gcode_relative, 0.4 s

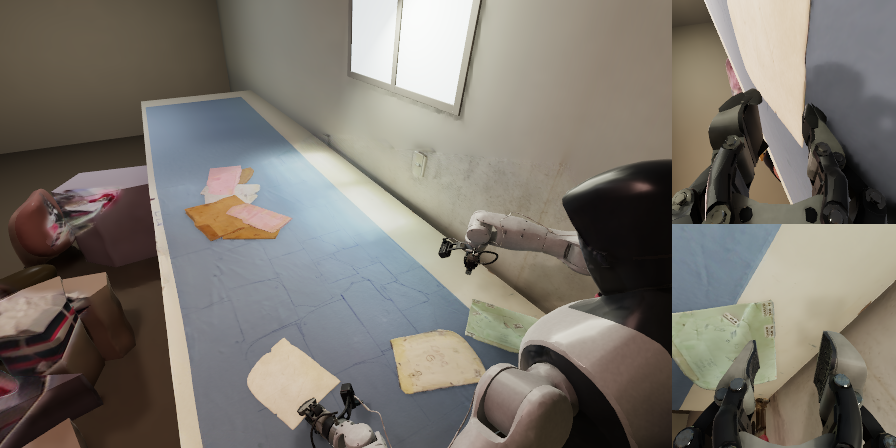R 572 -246 168, 17 -20 -96, 62 -74 26, 51. L 385 520 23, 84 30 -45, -43 -16 -89, 32. Camera -166 680 1077, 76 -35 -55, -42 -91 0

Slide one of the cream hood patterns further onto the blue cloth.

T1 G91 G1 X0.0 Y0.0 Z0.0 A0.0 B0.0 C0.0 S50.1
T2 G91 G1 X19.4 Y10.1 Z0.1 A0.1 B0.1 C-0.9 S33.5
